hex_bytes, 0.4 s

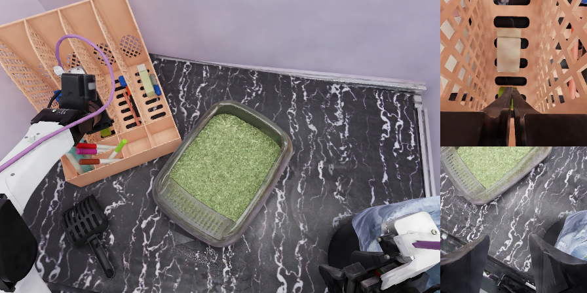R 178 445 -26, -30 66 69, 95 11 31, 53. L -334 725 330, -24 81 54, 92 1 40, 0. Camera 775, 0 94 33, 100 0 0

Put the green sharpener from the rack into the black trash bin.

85B73E8EBBD49E86477878067FF7F87FC7FD807FFF
